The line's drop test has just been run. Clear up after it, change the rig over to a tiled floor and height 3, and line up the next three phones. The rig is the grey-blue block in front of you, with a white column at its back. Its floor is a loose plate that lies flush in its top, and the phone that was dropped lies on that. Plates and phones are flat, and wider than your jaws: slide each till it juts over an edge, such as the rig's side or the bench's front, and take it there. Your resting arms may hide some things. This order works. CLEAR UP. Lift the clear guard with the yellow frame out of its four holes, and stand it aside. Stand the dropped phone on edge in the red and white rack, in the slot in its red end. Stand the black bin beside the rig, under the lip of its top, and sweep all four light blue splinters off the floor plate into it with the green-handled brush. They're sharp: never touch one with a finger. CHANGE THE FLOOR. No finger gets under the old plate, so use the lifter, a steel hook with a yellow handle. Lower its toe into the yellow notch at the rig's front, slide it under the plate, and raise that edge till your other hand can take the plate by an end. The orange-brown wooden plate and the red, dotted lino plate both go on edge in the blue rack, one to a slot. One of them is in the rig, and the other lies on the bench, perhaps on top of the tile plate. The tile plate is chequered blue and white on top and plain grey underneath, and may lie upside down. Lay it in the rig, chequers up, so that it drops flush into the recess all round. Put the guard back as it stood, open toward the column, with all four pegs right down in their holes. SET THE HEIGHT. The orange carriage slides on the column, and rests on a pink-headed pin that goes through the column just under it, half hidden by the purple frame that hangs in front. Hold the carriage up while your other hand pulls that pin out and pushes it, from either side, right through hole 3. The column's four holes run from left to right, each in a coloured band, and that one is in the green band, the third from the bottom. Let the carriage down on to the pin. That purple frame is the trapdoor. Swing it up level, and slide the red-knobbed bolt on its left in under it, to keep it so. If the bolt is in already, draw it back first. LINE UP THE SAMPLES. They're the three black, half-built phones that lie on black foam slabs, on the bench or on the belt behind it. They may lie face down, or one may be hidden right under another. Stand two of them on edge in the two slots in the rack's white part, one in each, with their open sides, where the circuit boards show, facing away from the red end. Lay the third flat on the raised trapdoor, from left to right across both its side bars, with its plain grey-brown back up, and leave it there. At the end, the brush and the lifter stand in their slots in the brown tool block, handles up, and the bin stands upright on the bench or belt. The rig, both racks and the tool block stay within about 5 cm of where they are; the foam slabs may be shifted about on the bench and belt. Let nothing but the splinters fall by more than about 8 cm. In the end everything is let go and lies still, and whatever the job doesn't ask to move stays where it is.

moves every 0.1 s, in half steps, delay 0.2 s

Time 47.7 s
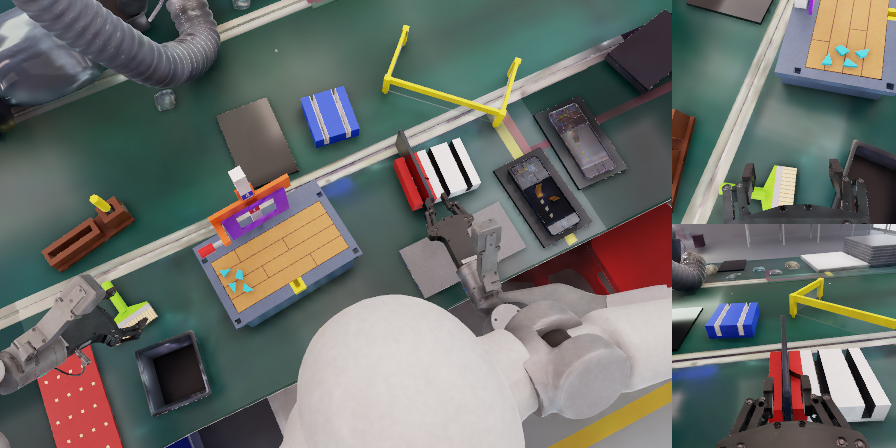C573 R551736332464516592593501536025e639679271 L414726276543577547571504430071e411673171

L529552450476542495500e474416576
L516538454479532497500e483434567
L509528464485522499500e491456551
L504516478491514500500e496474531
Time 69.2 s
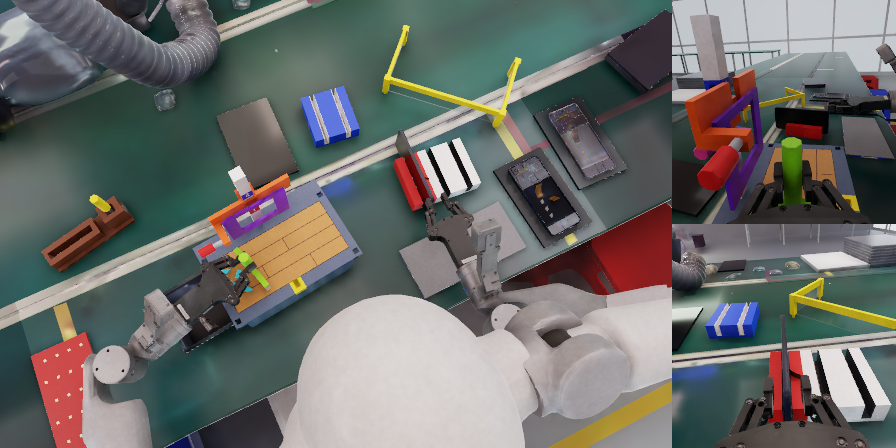C573 R551736332464516592593501536025e639679271 L465718297575498567567500425017e433715176

L500508500
L500508500
L500500500
hold
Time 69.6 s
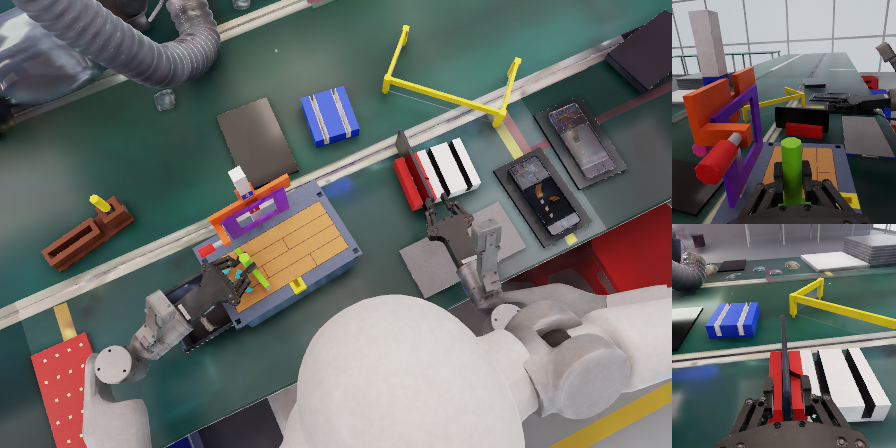C573 R551736332464516592593501536025e639679271 L465719297575497566566500425017e431714176

hold
hold
hold
L497500496
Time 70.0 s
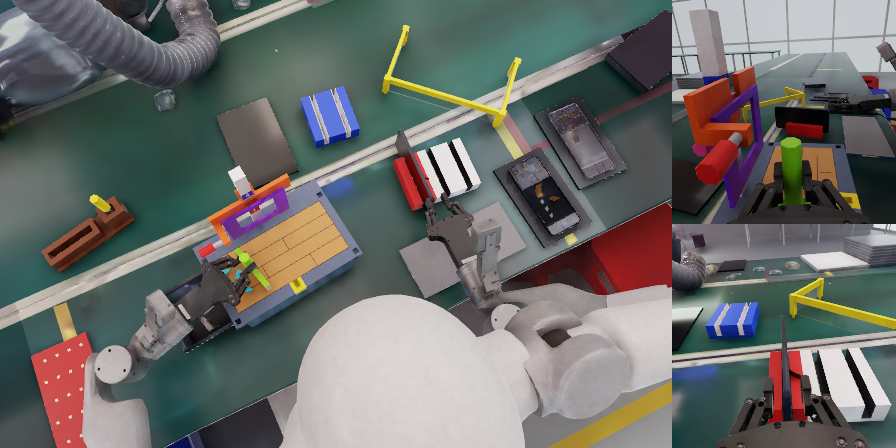C573 R551736332464516592593501536025e639679271 L465719297575497567567500425017e431714176

L495500496
L485500490
L478500487
L471500486
L472500484e483478489
L472500484e480474490
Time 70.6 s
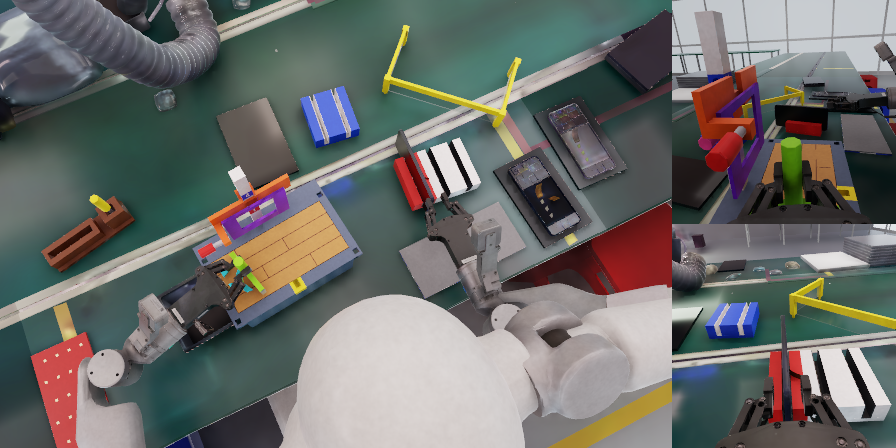C573 R551736332464516592593501536025e639679271 L462719295575498566566500425017e430713175

L474504485
L478502487
L477500489
L476500486e481474493
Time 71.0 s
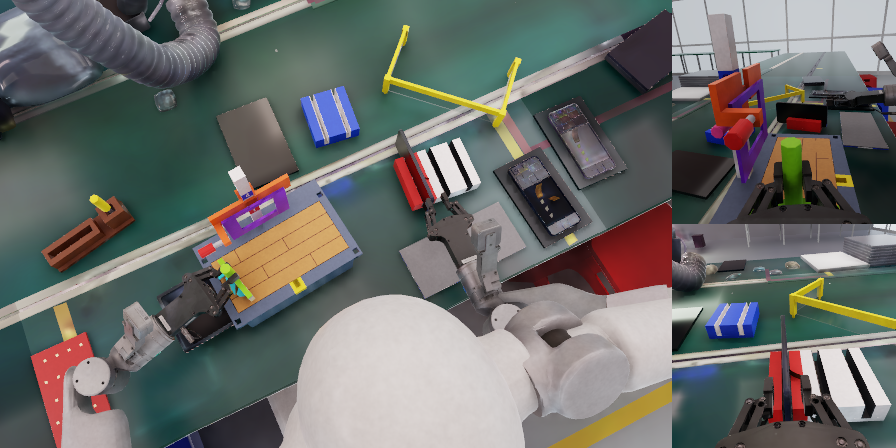C573 R551736332464516592593501536025e639679271 L457719292575498566566500425017e427709173

L472500484e478470491
L474506485
L474504485
L471500486
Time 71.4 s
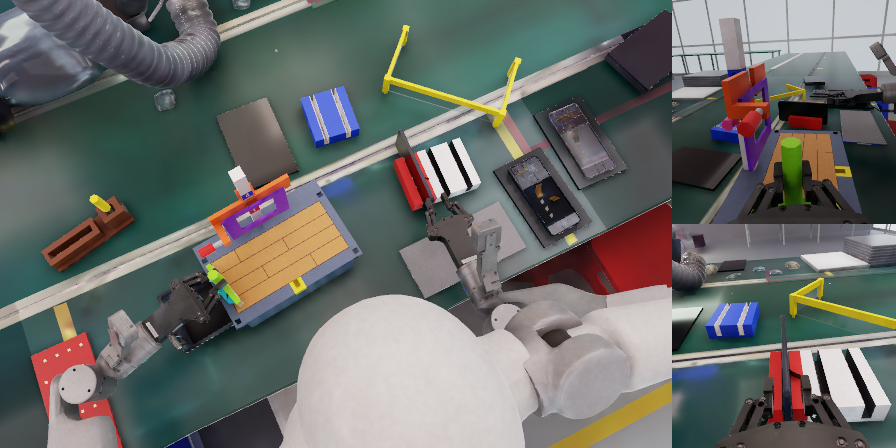C573 R551736332464516592593501536025e639679271 L452719289575498566566500425017e425705171

L475500488e480472495
L484500492e479468498
L490506493
L495472496
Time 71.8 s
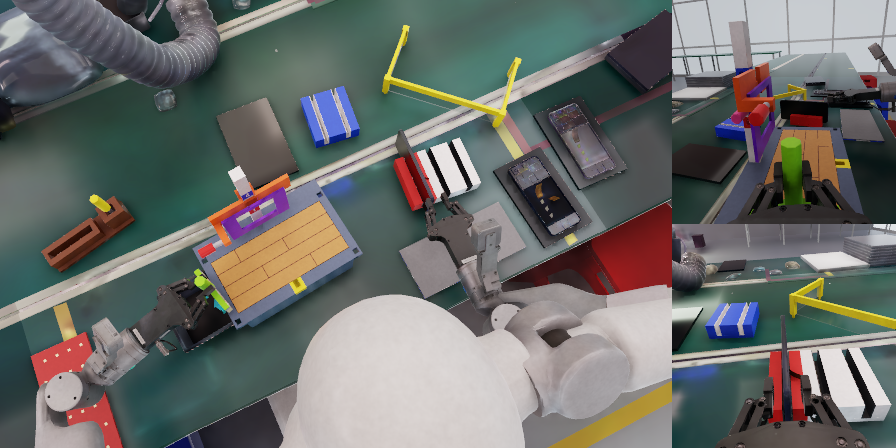C573 R551736332464516592593501536025e639679271 L447719287575497566566500425017e423701171

L497440496
L490446511504486502490e485450480
L480468523503474504490e497462474
L480480523501470503490
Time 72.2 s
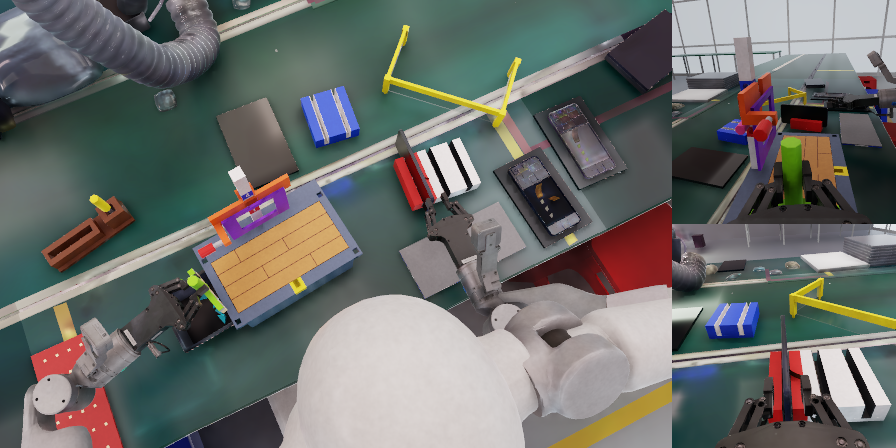C573 R551736332464516592593501536025e639679271 L445712287573497568568500427017e420695169

L477476524501468503490
L489486513502482501490
L500496500
hold
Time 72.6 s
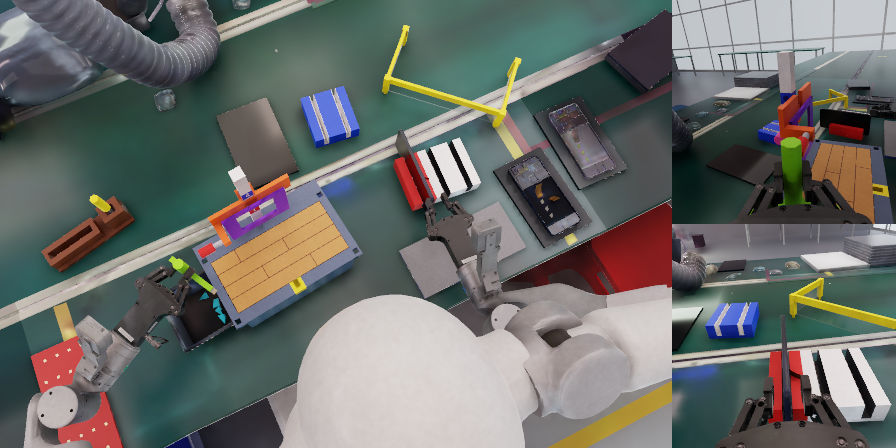C573 R551736332464516592593501536025e639679271 L440707292558498582582503442017e422691164

hold
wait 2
L486502506500496500490e504508502
L452510526503480504490e514528503
L404518547504458506490e530556506
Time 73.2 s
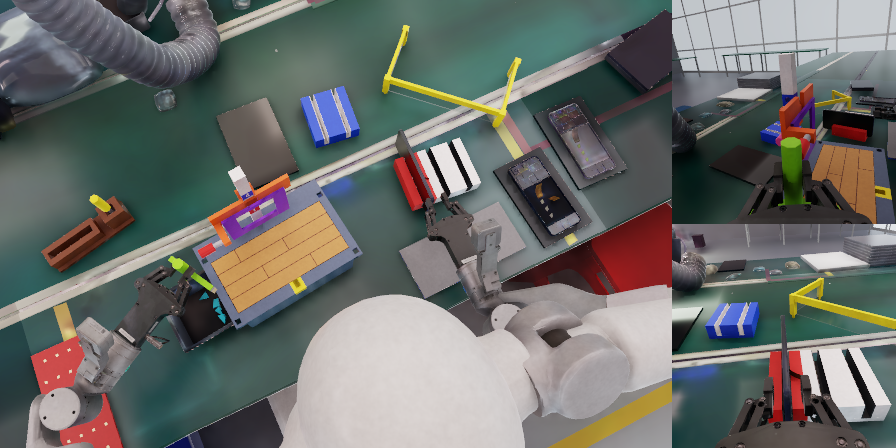C573 R551736332464516592593501536025e639679271 L440707292557497582582503443017e423692163

L360522559506440505490e547580514
L328524561509428504490e558598533
L313528556509422500490e566608552
L313534547509418495490e571608574
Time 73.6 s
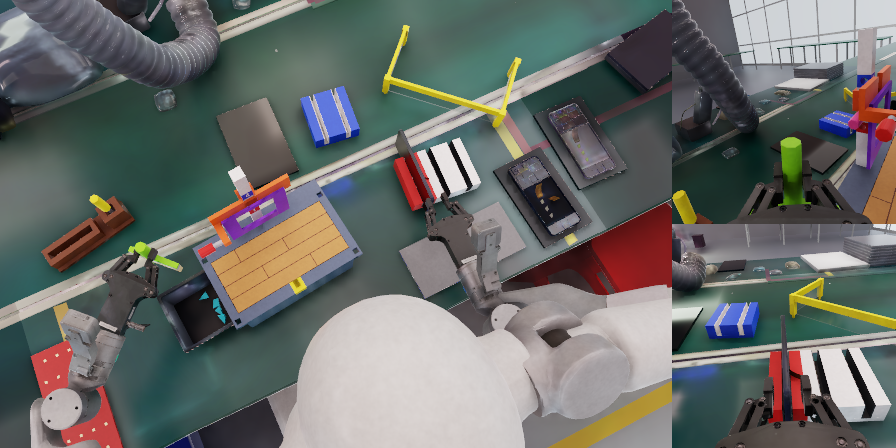C573 R551736332464516592593501536025e639679271 L417712301526497596596508474017e430704166

L330540538506420492490e573600591
L361542530505426489490e572586604
L396538527505436489490e566568606
L429534528503450488490e556548599
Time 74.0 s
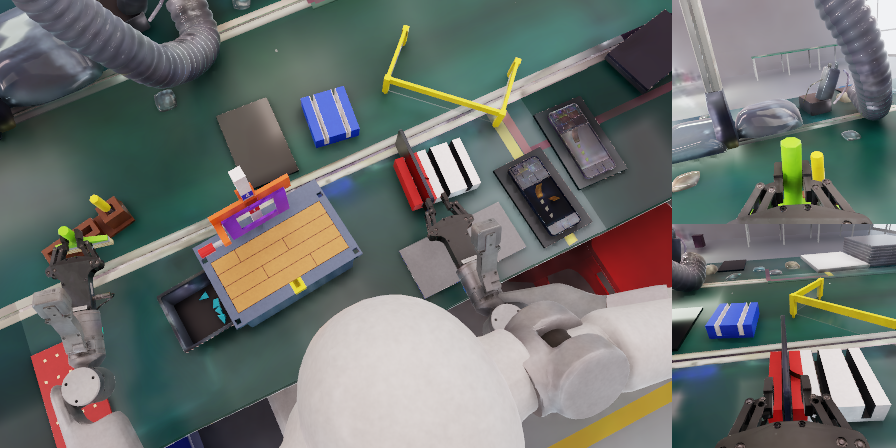C573 R551736332464516592593501536025e639679271 L380721309468495595595507532017e444724180

L457524524503464490490e541530580
L479510516501480494490e525516550
L494502508502492496490e510506520
L496498503
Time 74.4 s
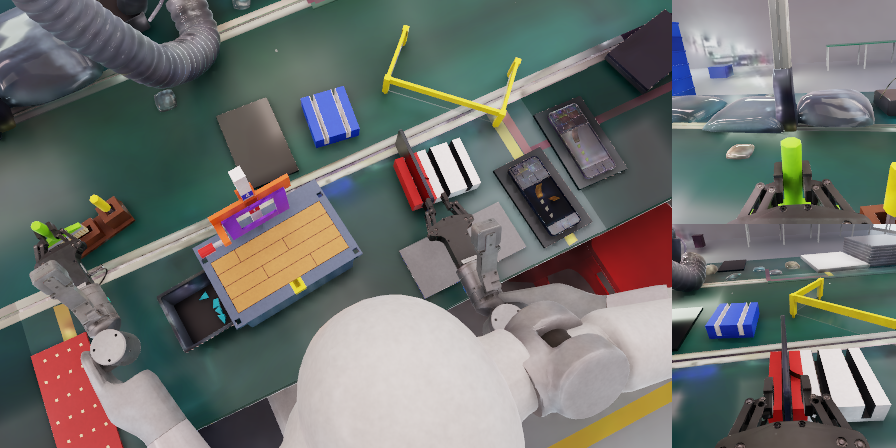C573 R551736332464516592593501536025e639679271 L367728313439497579579501561017e454733197

hold
hold
hold
hold
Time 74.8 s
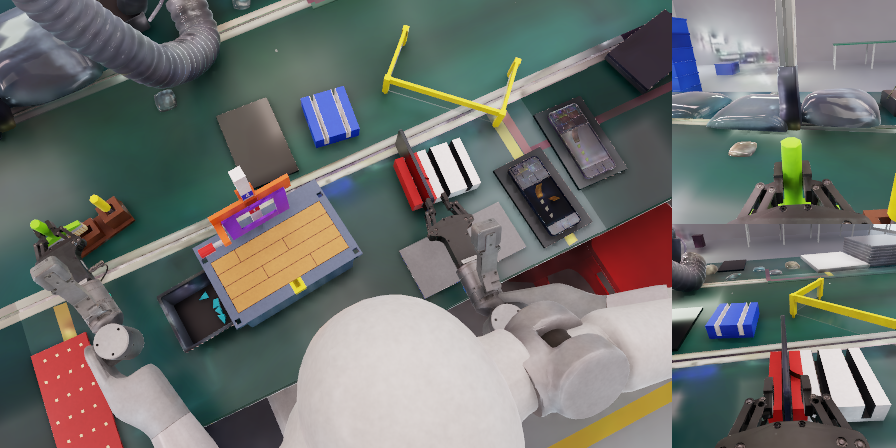C573 R551736332464516592593501536025e639679271 L366728314437497578578500563017e455733199

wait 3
L500502500
L502506501498500499490
L502508501
L502508501496500498490
L500510500
L500506500
L500508500
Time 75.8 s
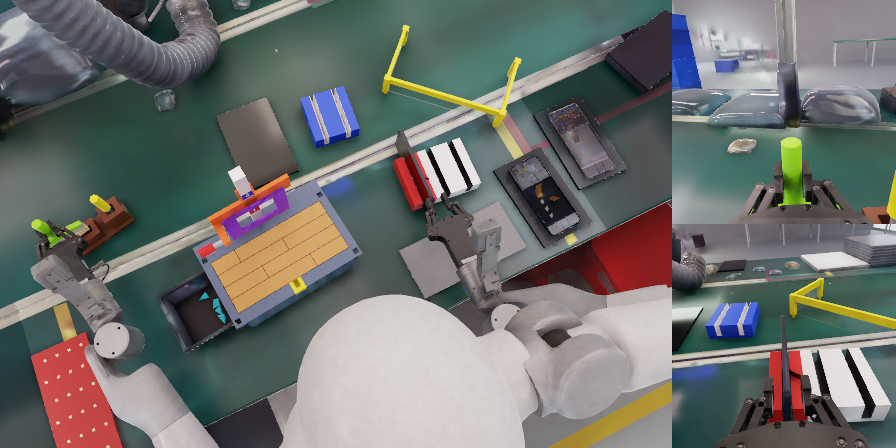C573 R551736332464516592593501536025e639679271 L366730314437499578578500563017e455733199

L502508501
L502510501
L502510501
L500510500
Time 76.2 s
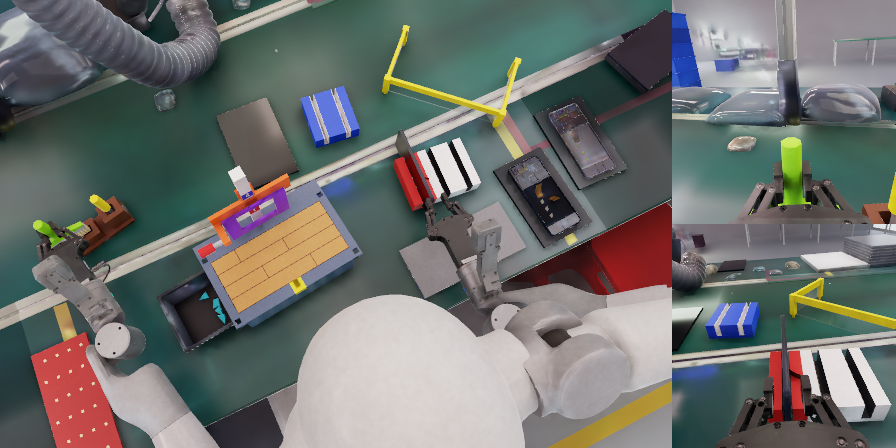C573 R551736332464516592593501536025e639679271 L366731314437499578578500563017e455734199

L500510500
L502508501
L502508501
L502508501
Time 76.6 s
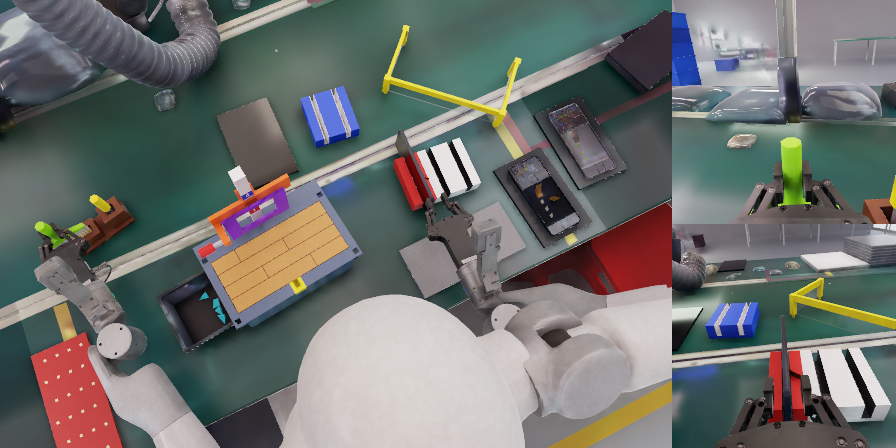C573 R551736332464516592593501536025e639679271 L366733314437499578578500563017e455734199

L500510500
L502510501
L502508501
L502508501
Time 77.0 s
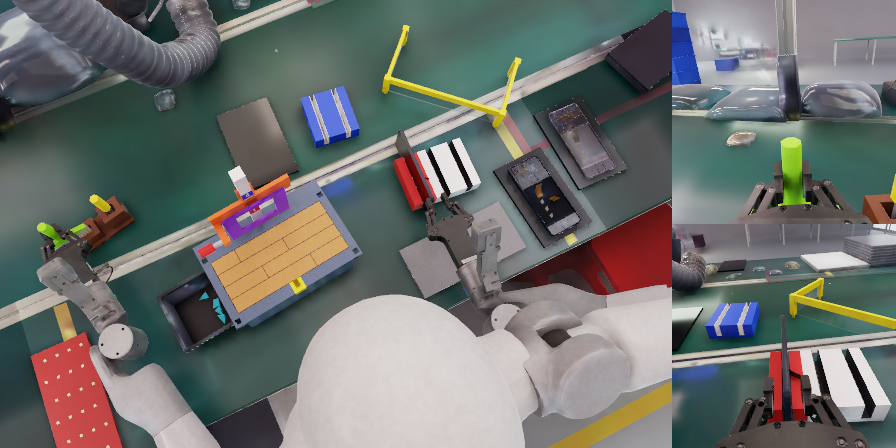C573 R551736332464516592593501536025e639679271 L366734314437499578578500563017e455734199

L502510501
L502510501
L502508501
L500508500
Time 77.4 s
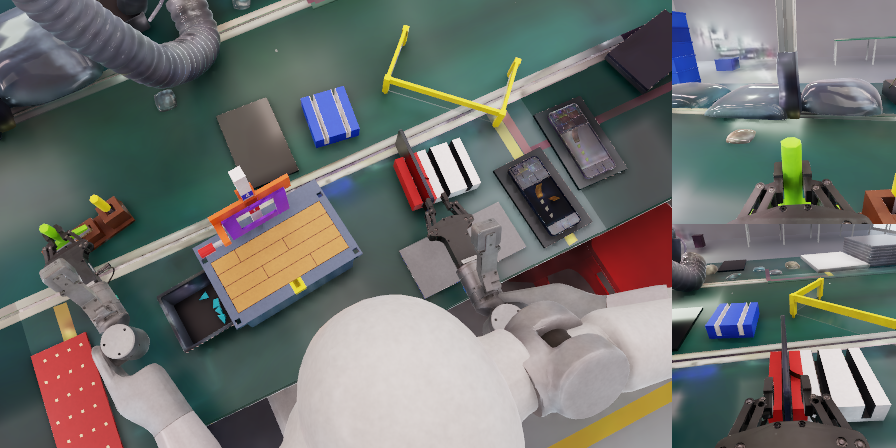C573 R551736332464516592593501536025e639679271 L366736314437499578578500563017e456734199

L502510501
L501510503
L502512501
L502510501
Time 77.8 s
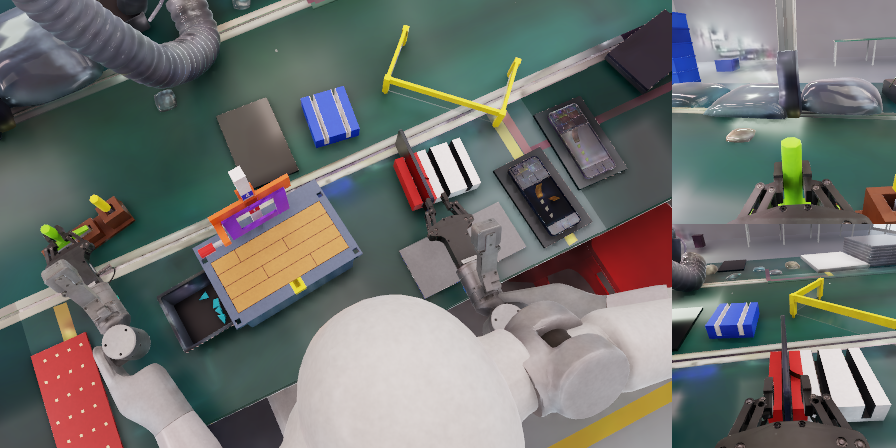C573 R551736332464516592593501536025e639679271 L366737314437499578578500563017e456734200

L502510501
L500500500500500500490
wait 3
L500502500500500500524
L500502500500500500524
L500502500500500500520
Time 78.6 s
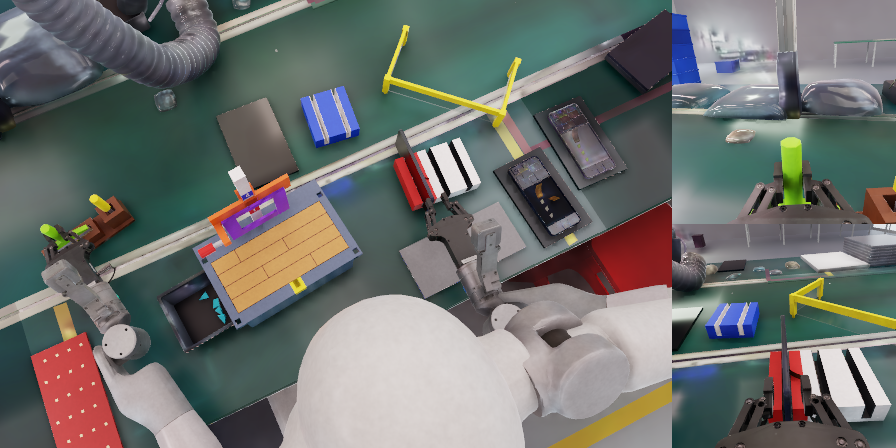C573 R551736332464516592593501536025e639679271 L366737314437498577578500563018e456734200

L500500500500500500505
hold
hold
hold
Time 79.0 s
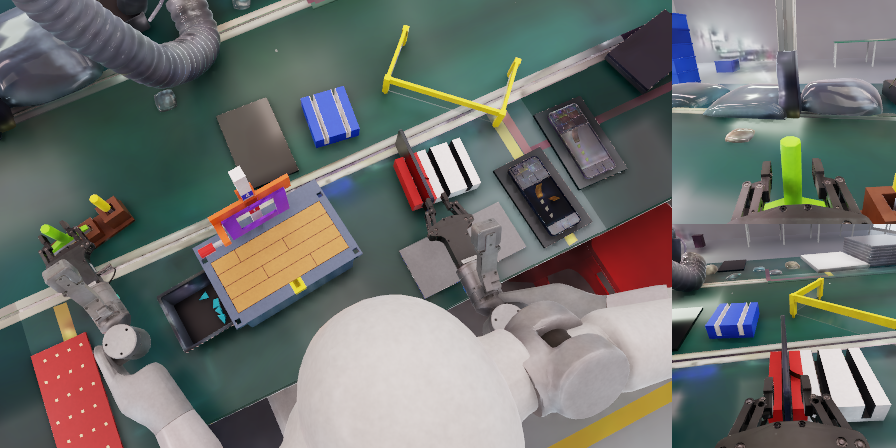C573 R551736332464516592593501536025e639679271 L366737314437498578578500563039e456734199

L510478489
L519456476
L513446482496516503500
L505446494491530505500
L496440494490534506500
L497442496490536506500
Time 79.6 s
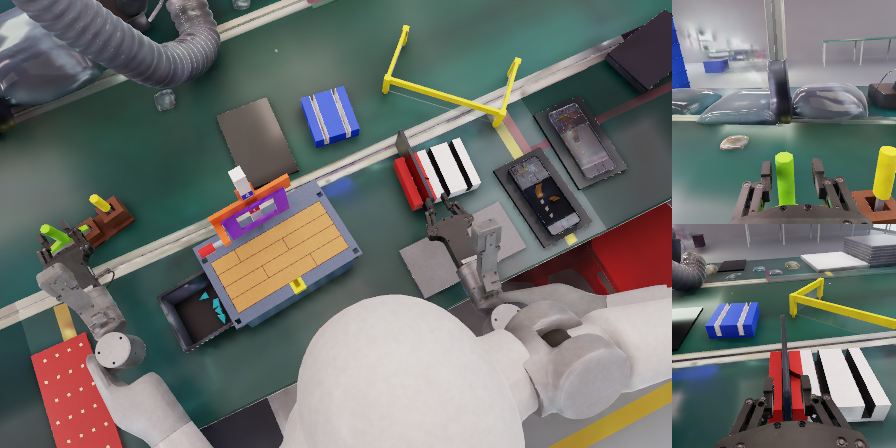C573 R551736332464516592593501536025e639679271 L369729312444500583583501556039e454732194

L495442496490536506500
L495442497490534506500
L495440497490534506500
L496440498490534506500
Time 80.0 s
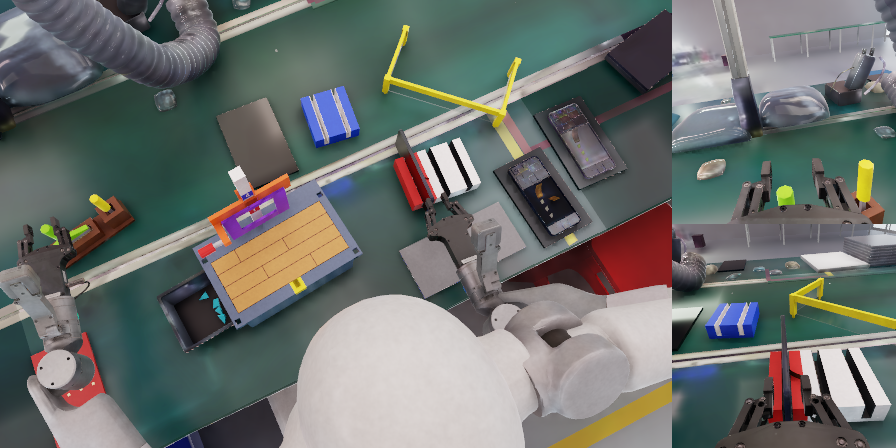C573 R551736332464516592593501536025e639679271 L370718312468504595595507532039e440725188

L494440499490534506500
L494442499490536506500
L494440499490536506500
L494440499490534506500
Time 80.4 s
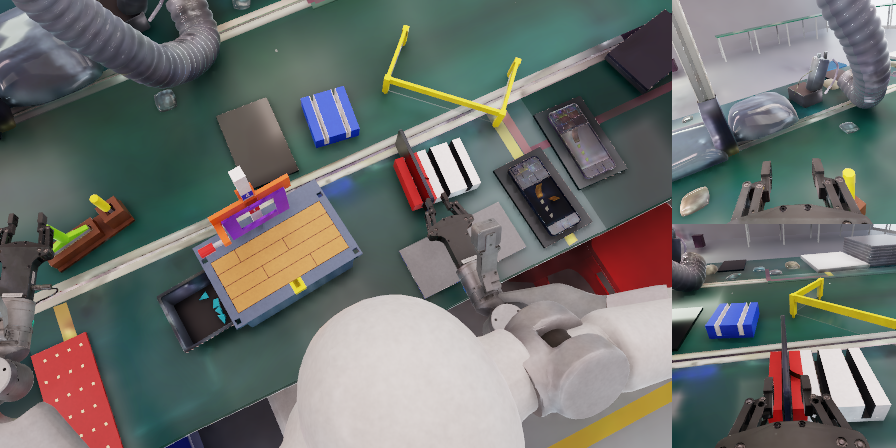C573 R551736332464516592593501536025e639679271 L371707312494511599599512505039e426715188

L495440502490534506500
L495440502493534505500
L493436501493534505500
L493436501490534506500
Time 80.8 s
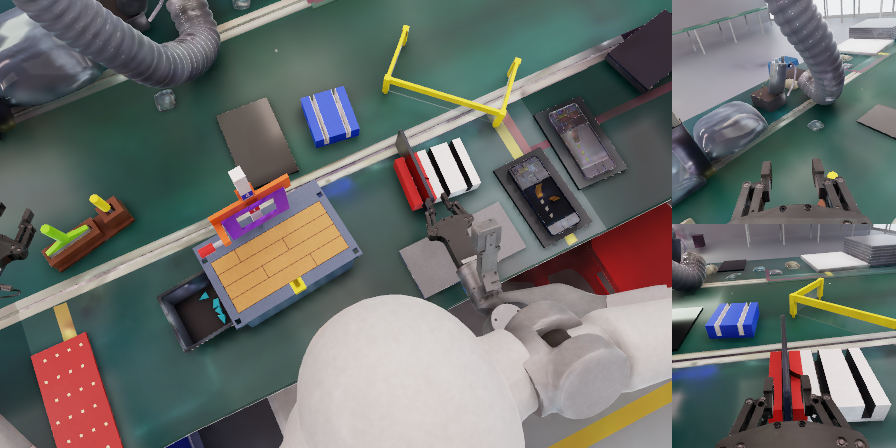C573 R551736332464516592593501536025e639679271 L372697312520518596596515477039e413703194

L492454503496520505500
L494474504e488474507
Le495490491
hold
